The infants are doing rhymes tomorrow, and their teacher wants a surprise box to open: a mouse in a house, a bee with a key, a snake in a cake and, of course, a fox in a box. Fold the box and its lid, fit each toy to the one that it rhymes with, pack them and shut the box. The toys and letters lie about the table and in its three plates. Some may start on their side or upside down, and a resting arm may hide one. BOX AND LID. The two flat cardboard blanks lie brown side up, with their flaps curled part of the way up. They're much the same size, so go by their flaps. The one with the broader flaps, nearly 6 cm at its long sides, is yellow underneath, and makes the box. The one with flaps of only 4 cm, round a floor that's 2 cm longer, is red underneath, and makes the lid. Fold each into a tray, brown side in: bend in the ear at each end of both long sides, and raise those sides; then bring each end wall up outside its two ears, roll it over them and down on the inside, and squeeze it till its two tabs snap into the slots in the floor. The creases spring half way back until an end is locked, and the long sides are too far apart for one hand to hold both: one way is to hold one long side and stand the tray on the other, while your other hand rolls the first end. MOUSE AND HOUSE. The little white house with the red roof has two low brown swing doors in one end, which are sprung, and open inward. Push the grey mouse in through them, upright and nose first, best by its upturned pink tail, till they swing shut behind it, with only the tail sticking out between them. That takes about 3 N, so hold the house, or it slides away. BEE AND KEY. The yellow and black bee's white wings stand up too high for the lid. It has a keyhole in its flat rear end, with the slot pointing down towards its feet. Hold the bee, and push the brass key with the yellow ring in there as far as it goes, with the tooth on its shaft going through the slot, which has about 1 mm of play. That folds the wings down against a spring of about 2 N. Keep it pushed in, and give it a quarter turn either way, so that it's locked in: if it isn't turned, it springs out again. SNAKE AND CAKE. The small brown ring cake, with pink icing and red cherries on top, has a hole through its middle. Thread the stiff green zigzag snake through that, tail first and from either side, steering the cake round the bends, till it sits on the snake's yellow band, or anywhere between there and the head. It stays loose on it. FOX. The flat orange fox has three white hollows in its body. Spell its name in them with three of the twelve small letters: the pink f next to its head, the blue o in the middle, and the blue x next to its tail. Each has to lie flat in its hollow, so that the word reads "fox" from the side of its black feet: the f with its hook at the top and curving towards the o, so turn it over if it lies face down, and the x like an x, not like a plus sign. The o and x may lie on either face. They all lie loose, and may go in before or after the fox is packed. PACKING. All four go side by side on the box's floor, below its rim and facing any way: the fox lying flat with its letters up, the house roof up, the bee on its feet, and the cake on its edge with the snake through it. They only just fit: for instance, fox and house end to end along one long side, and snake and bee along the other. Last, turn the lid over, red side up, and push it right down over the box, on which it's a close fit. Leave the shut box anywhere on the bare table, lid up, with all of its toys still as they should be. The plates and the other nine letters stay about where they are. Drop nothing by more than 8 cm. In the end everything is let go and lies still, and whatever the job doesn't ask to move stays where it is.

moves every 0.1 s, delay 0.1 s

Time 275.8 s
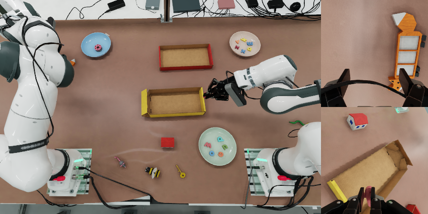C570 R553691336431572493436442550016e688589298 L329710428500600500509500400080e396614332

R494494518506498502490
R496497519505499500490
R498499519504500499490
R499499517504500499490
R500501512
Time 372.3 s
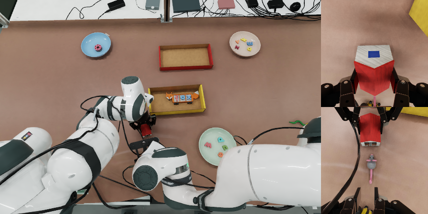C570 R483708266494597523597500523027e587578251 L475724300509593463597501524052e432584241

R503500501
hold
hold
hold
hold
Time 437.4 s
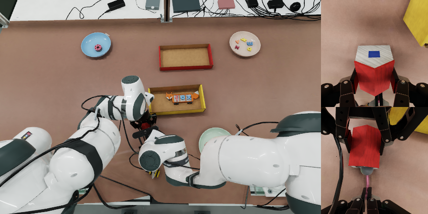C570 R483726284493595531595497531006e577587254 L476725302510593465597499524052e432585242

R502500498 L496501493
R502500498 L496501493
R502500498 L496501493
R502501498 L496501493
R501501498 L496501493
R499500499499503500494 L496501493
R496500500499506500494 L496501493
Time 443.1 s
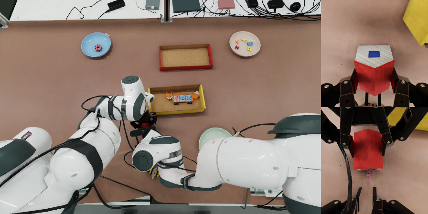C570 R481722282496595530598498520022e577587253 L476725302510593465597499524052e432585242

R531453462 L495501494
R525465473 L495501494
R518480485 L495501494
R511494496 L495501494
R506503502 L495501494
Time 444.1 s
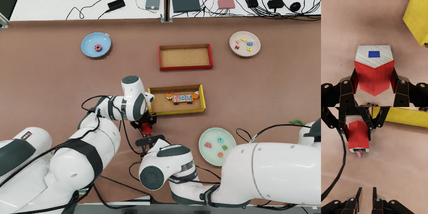C570 R490709272497595530598497520022e588577251 L476725302510593465597499524052e432585242

R497501499 L495501494
R498502500 L495501494
R499502500 L495501494
L495501494
L495501494
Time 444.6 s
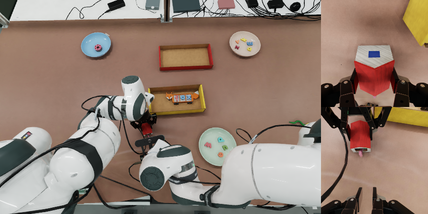C570 R489709271496595530598498521022e588577251 L476725302510593465597499524052e432585242

L495501494
L495501494
L495501494
L495501494
L495486494
L495471494
L495456493
L495443495
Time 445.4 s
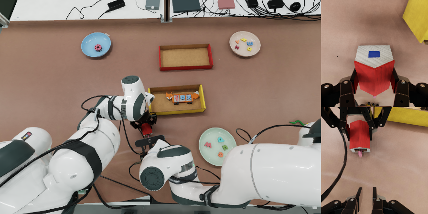C570 R489710272496595530598498521022e588577251 L476723301509593465597499523052e431584241

L497433498499495501490
L498430499498491500490
L499445506498483500490
L499463512498478501490
R502487510506500502528 L501481527499467502490
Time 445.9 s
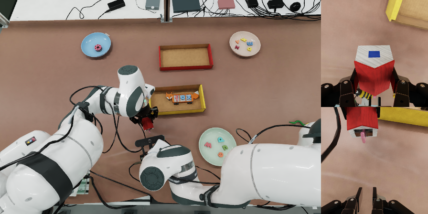C570 R489710271496595530598498521022e588577250 L479704305511595471595498530052e423578235

R504476519512500503528 L504490541502459503490
R510466537524499506525 L511492552503452501490
R518461549532499508512 L515493559504449499490
R526460557538500508500 L516495563504448498490
R531461560539500508500 L517496566504447497490
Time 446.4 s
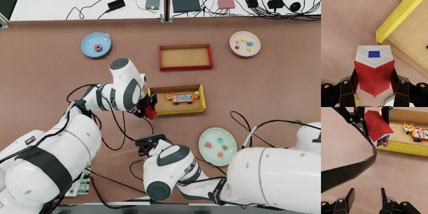C570 R487701285487582556597500522049e591576247 L483701320523596483568497573052e424579237

R532462561540500508500 L517496566503447495490
R531463562540500509500 L516496566502447494490
R525476542527500506500 L514506560501452493490
R518489522514501502500 L513516555500457493490e528525515
R511498508506501499500 L508513539500471495490e520518514
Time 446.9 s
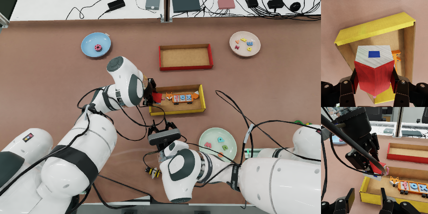C570 R495687306478544587597501523049e594574241 L490704341534594505513491599052e433586238

R508499504503501499500 L504505526500482497490
R507500503 L504493517500489497490
R507501503 L504486512500492497490
R507501502 L505484510500494497490
R506502501 L504485509500495497490
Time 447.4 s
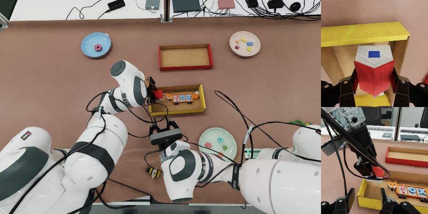C570 R496686308479541589597501523049e594574241 L491710347534593511496490599052e438591240

R504501501 L503486507499496497490
L501490504499497498490
L500494501
L500497497
L500498496
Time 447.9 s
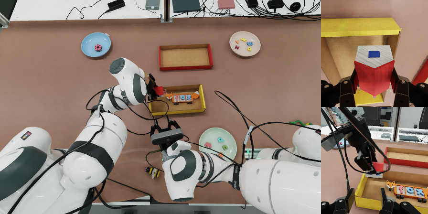C570 R497687308479540589597500523049e594574241 L492707350536593513491489599052e438591241

L500499495
L500499495
L500499496
L499500496
L498500497
L497501497
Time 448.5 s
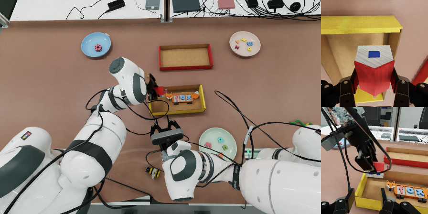C570 R497687308479540589597500523049e594574241 L492706349537592512491490599052e437590241

L497502498
L496502498
L497502498
L499501498
hold
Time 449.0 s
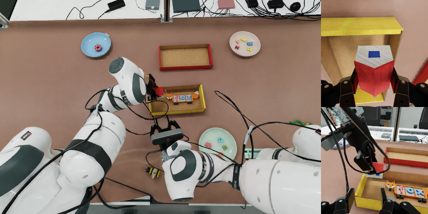C570 R497687308479540589597500523049e594574241 L492706349536592512491491599052e437590241

hold
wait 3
L499508501
L499516502
L499525502
L500530505
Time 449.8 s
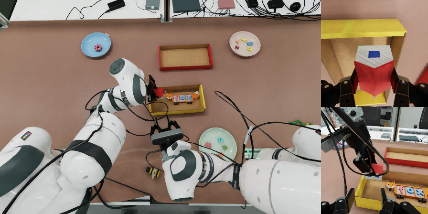C570 R497687308479540589597500523049e594574241 L491708347535593511492492599052e437590241

L501524509
L502523513503500499490
L503522515504500499490
L504522515505499499490
L504522516505499499490
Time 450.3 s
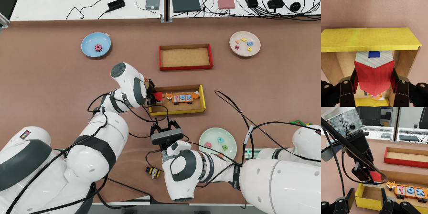C570 R497686308479540589597500523049e595574241 L490714345535593507493495600052e439591243

L504521517506499499490
L504520518506499500490
L503518519506499500490
L503518519505500500490
L503519519505500500490
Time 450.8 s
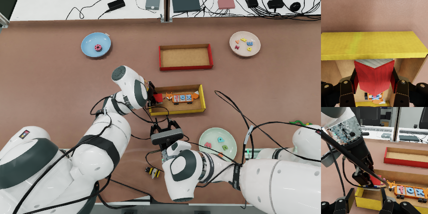C570 R497686308479540589597500523049e595574241 L490719344536593508492495600052e440593244

L503517518505500500490
L504515518505499500490
L504513517505499500490
L504511517505499500490
L503511517505499500490
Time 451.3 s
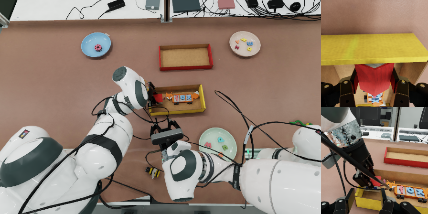C570 R497686308479540589597500523049e595574241 L490721345536593508493495600052e441594245

L503511517505499500490
L501511516504499500490
L499510512503499501490
L498507508
L498503504
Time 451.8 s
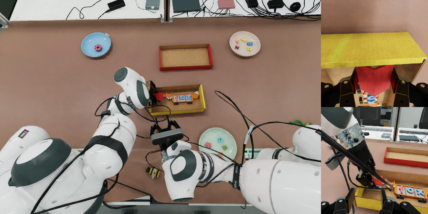C570 R497687308479541589597500523049e595574241 L492723349536592511492491599052e444598245

hold
L499498498
L499498498
L499498498
L499498498
L499498498
L499498498
L499498498
L499498498
L499498498
R505503485495498497500 L499498498500500500514
R510506471491497495500 L499499497500500500512
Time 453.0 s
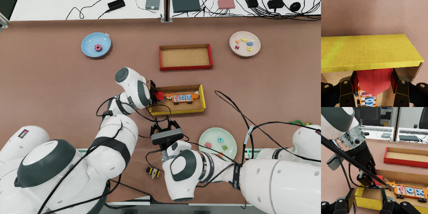C570 R497687308479541589597500523049e595574241 L491724350536593512492490599052e445600245

R515508459487496493500 L499499497500500500512
R515506466489498494500 L500499497500500500507
R518506464488498494500 L500499497
R520508461487498494500 L500499497
R522510455485497492500 L500499497
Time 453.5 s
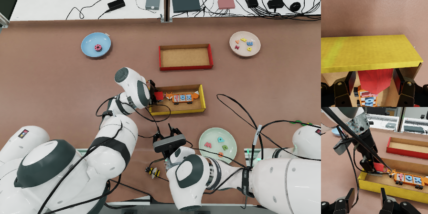C570 R500689296477551583596498528049e600570244 L491724350536593512492490599064e445600245

R518508464488498494500 L500499498
R518507464488497494500 L500493499
R520508462487497493500 L500486500
R522510456485497492500 L500481500
R518507465488498494500 L500484499
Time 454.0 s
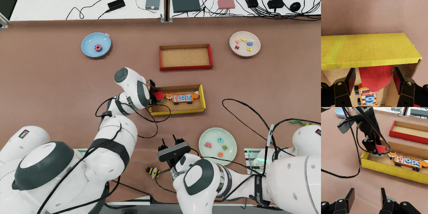C570 R506692283477565573594496534049e606566247 L491722350536592513492489599064e444599244

R519507464488497494500 L499483497
R520508462487497494500 L497482496
R523510456486496493500 L497479497
R518507465489497495500 L497483497
R519506464489497495500 L497478497
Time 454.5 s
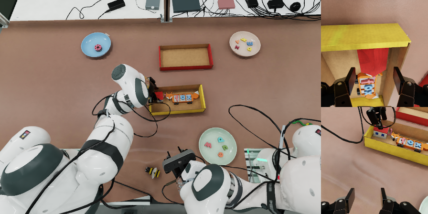C570 R512695269477576561592495540049e612564250 L492715350537592514491489599064e441595242

R520507462487496494500 L497472496498500502500
R522509456485495493500 L497465497498500502500
R518506466488497494500 L498472496497501501500
R519506465488497495500 L498476484497502502500
R520507462488496495500 L498480473496504503500
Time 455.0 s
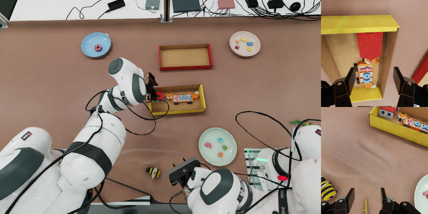C570 R517697257478584549589496546049e616563252 L492705350537592514491488599064e437590240

R523509456486495494500 L499480464497504503500
R519507465489496495500 L500484470497504503500
R516513471490497496500 L499491465497504503506
R513521475491498496500 L498497462498505504506
R513529475491498496500 L498499456498506504506
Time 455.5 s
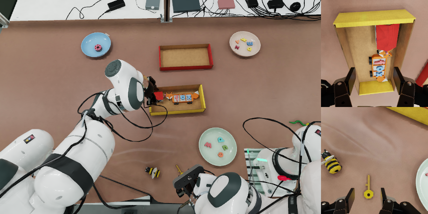C570 R523700245479591537585498552049e619562254 L493698340538592511496490599064e430585234

R510526480493499496500 L499499464498505504500e479487489
R505520487496500497500 L498498463499505504500e477486489
R500514493498501498500 L498497463499505504500
R498509496 L498496459499506503500
R497508497 L498496467499505503500
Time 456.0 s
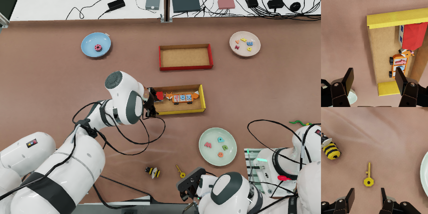C570 R527706239480594529584501555049e617562252 L493699323536593505504493600069e422582226

R498507497 L498497465500505503500
R498507497 L498497464500505503500
R497507498 L499497459500505503500
R497505498 L499497468501504503500
R496502499 L497497467501504503500
